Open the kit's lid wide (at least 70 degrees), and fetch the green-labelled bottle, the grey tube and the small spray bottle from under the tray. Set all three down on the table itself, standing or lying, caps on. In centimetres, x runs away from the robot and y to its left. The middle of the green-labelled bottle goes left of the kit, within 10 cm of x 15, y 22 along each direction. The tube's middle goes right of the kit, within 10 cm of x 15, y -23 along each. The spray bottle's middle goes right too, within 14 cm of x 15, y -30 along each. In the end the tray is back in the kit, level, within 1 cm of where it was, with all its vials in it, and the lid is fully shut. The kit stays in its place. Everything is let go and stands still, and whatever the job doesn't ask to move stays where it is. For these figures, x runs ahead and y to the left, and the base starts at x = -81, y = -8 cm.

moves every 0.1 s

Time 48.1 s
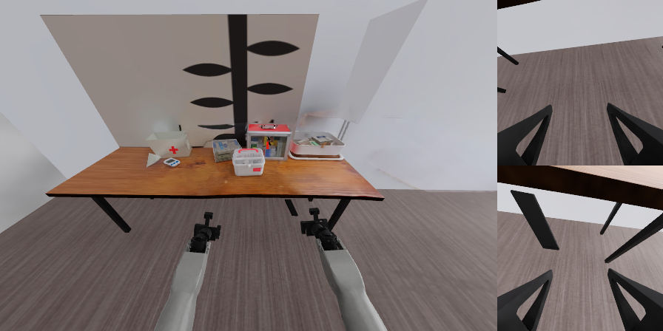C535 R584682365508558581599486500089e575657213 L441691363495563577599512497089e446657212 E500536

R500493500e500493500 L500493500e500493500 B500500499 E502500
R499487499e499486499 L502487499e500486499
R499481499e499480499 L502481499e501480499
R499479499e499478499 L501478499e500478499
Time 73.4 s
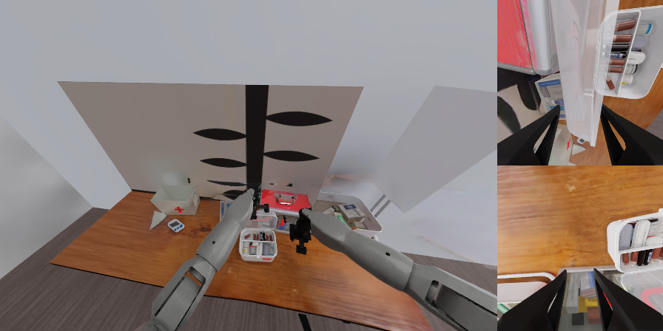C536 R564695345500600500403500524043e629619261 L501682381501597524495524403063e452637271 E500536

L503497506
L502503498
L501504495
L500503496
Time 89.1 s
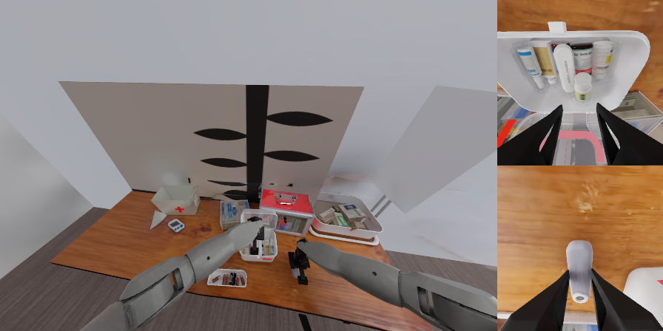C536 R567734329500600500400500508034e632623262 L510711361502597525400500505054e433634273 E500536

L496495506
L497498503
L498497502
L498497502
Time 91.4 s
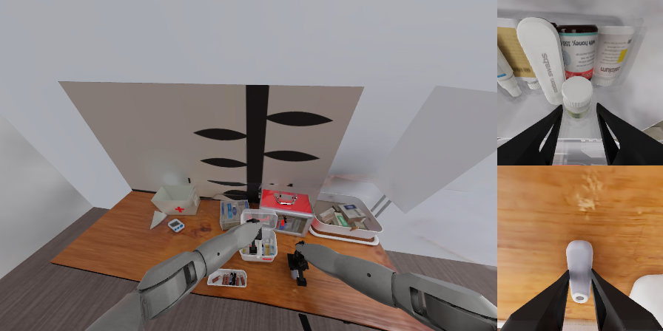C536 R567739329500600500400500508033e629625262 L508726368500597526400500500054e442634277 E500536

R500502500 L502507501
R499502499 L502507501
R499501499500500500520 L502504501500500500460
R500500499500500500520 L501501500500500500460
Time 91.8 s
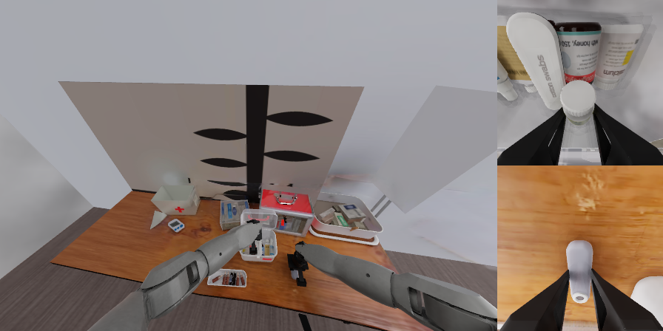C536 R567740329500600500400500508041e628625262 L508729368500597526400500500041e443634277 E500536

R500500500500500500518 L501499500500500500460
L501499500500500500461
L501499500500500500461
L501499500500500500461
L501499500
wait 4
R500493500 L500495498
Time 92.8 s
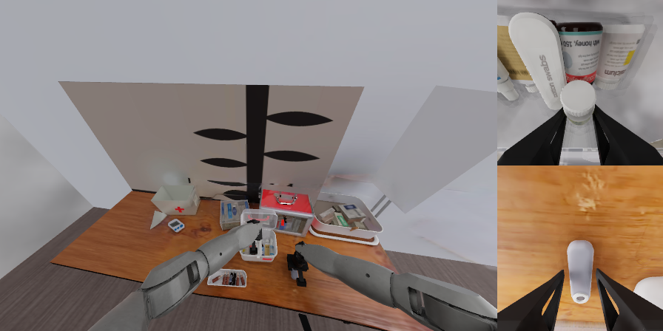C536 R567740329501600500400501508051e629625262 L508729368500597526400500500040e443634277 E500536

R500488500 L500490497
R501473500 L500478494
R502462500 L499470490
R505449504501500500492 L496460490
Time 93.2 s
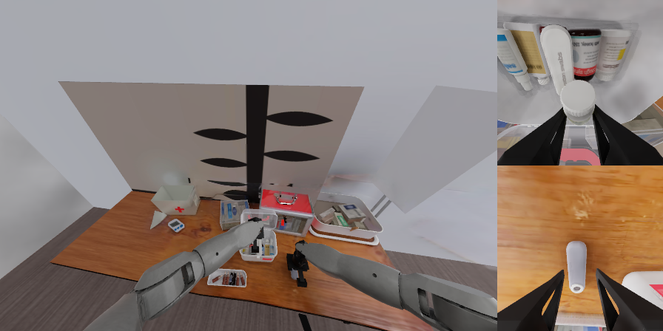C536 R566731327501600499400501507050e632622262 L510719366500596526400500500040e438633276 E500536

R505442506501500500492 L494457487
R496443509500501498487 L478466487502501500490
R488447513500501496492 L461478489504501499490
R472468520500501494495 L440493492505500501490e444486482
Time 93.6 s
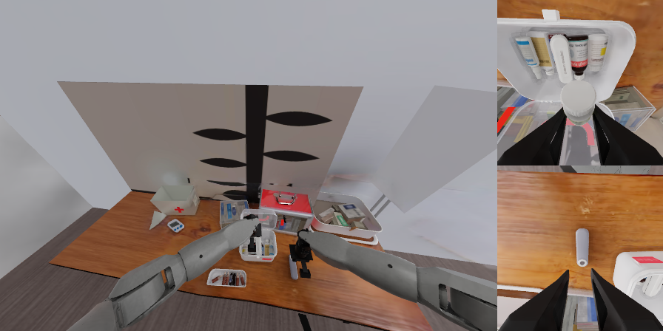C536 R563710329507600499401507510035e633614262 L501704361503595530400503503040e422629272 E500536

R471485516500500496500 L452502495503499502490e462489488
R462495519500500495500 L451502497504499502490
R475498511499500495500 L476499498
R474501516499501494500 L468499495504500499490
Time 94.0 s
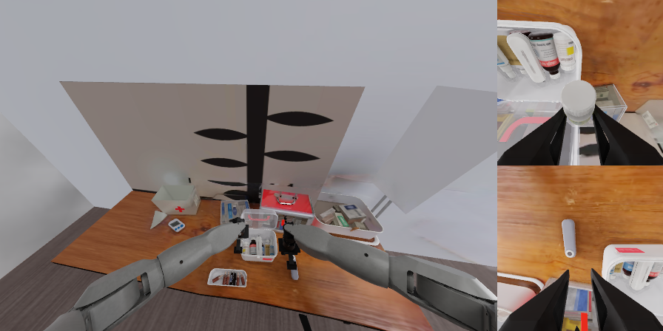C536 R554710337514599499401514509035e625620272 L488706362501594535400501501040e412627268 E500536

R477499515499501495500 L473502496
R470500522499501492500 L460502494503500500490
R457501525499501490500 L453516496503500501490
R444501531499501489500e423509533 L450529494503500501490
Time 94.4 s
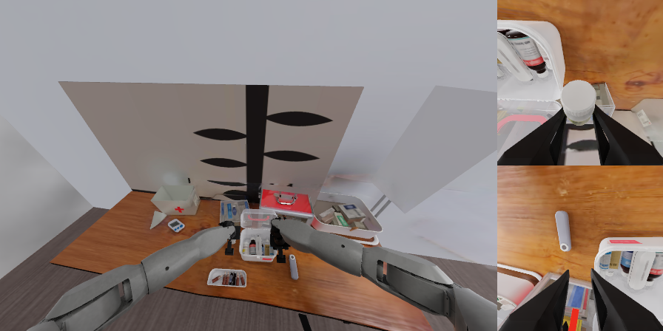C536 R543709343525597497404525512035e608620278 L473706361504591541400503503040e401623263 E500536

R445500529498501490500e424505531 L455545494
R449499527498501490500e427500529 L468555491
R462499521499501492500e442496523 L480549494
R471497516499501494500e457494517 L490538496
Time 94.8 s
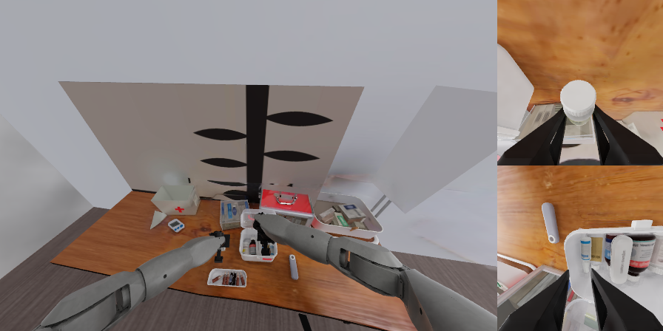C536 R532713352535594495407535512035e592624288 L461728360500592540400500500040e404627260 E500536

R483495509 L496523498
R495496503 L496514499
R506499501 L497506499
R508500501 L497503499
